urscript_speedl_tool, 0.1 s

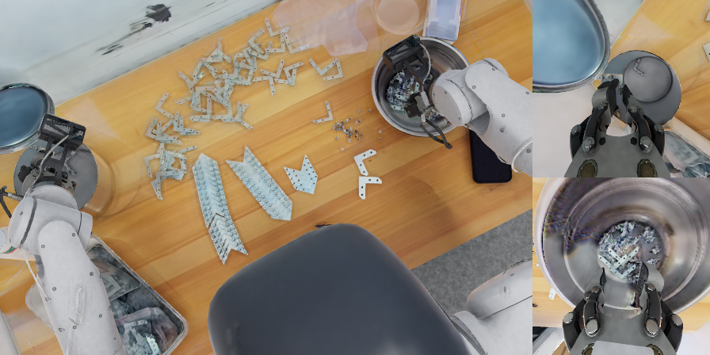R 297 1251 357, -13 97 22, 85 0 53, 56. L -382 1142 205, -31 80 52, 85 48 -23, 5. Camera 1285, 0 99 16, 100 0 0

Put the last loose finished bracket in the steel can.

speedl(in_tool([0.004, 0.001, -0.003, 0.00, 0.00, 0.00]), a=5) # right
rq_move(134) # right
speedl(in_tool([0.005, 0.004, 0.000, 0.00, 0.00, 0.00]), a=5) # left
rq_move(255) # left
